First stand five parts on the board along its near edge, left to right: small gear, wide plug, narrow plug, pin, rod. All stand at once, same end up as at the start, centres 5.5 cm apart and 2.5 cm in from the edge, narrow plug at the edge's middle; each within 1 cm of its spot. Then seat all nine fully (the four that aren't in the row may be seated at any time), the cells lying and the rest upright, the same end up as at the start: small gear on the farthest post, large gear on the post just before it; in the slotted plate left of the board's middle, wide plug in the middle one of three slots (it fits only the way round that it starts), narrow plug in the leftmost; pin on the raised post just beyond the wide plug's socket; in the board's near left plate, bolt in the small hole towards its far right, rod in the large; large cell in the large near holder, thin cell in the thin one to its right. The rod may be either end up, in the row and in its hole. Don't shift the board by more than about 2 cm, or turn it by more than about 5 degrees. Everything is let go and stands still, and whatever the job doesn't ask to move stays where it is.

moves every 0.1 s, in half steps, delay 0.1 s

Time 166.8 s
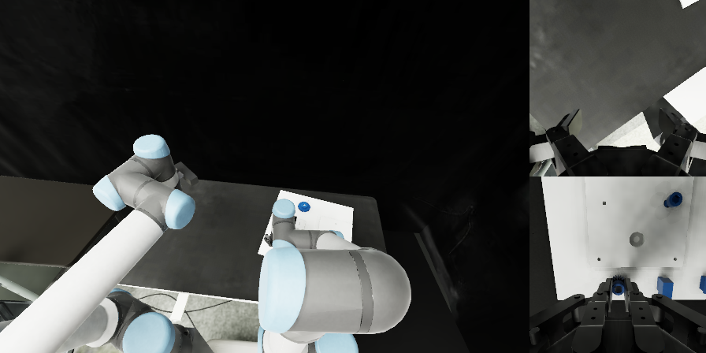C545 R519729369500600500595500470014 L429662367500600502571502430085

R500444502
R500442504
R500462504
R500482504
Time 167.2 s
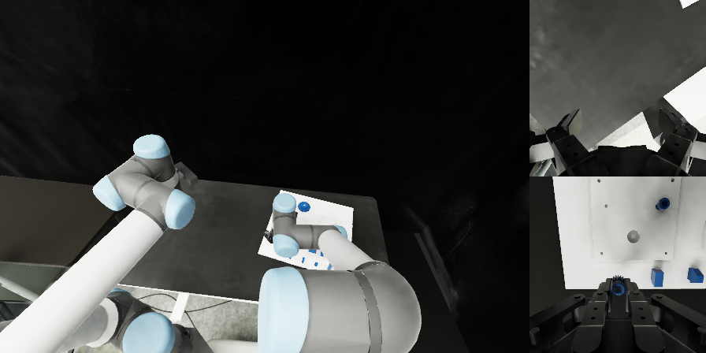C545 R519721369500600499595500470014 L429662367500600502571502430085

R500496502
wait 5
R500516502
R500532502
R500548500
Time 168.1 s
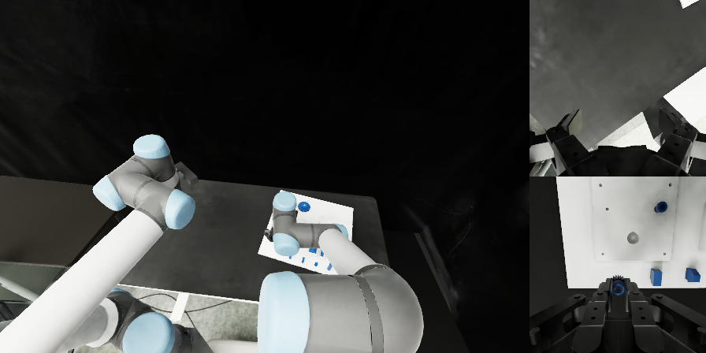C545 R519721369500600500595500470014 L429662367500600502571502430085

R500550498
R500540496
R500528496
R500512498
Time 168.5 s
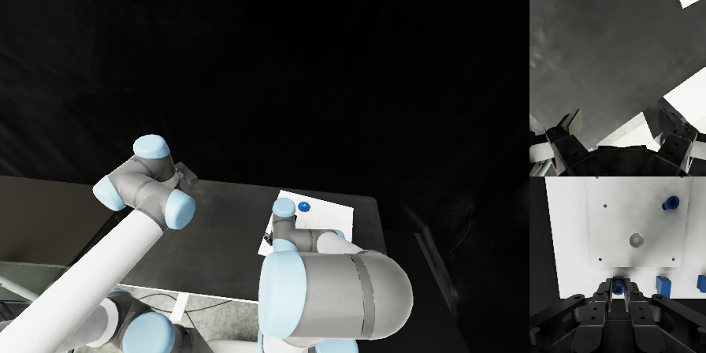C545 R519728369500600500595500470014 L429662367500600502571502430085

R500508498
R500504498
R500504498
R500504496
R500504498
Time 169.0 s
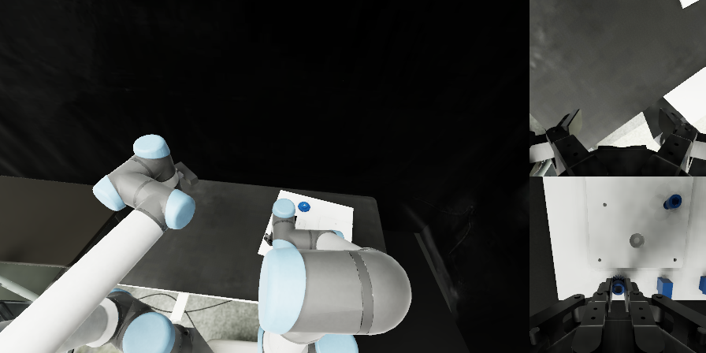C545 R519729369500600500595500470014 L429662367500600502571502430085

hold
hold
hold
hold
R500500500500500500514
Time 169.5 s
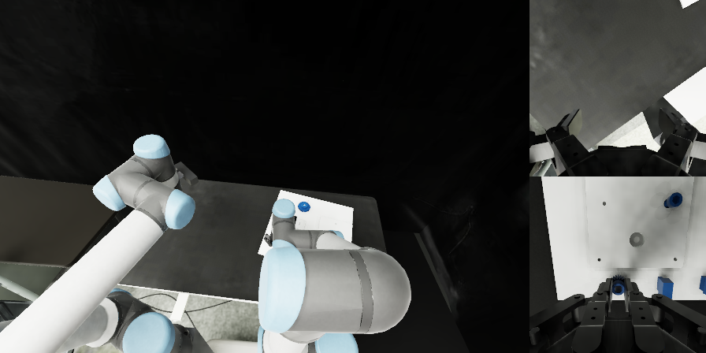C545 R519729369500600500595500470014 L429662367500600502571502430085

R500500500500500500514
R500482500500500500514
R502464498500500500505
R527430492
